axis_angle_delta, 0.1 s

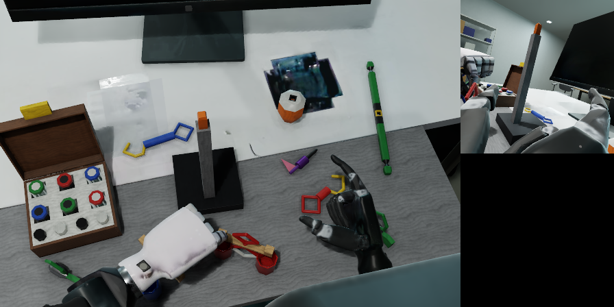R 396 -123 148, 49 79 37, 77 -59 24, 95, tips 3 63 175, 4 179 178, -7 91 119, -27 92 121, -46 95 119. L 365 51 86, 17 -47 -87, 28 -82 50, 0, tips 14 112 161, 16 139 166, 22 103 108, 41 105 108, 58 110 104. Camera 107 80 868, 47 -10 -88, -20 -98 0

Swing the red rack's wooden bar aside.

left position: 0.8 -0.4 0.0; rotation: -0.38 0.09 0.92 0.2; thumb: 0.0 0.0 0.0; index: 0.0 0.0 0.0
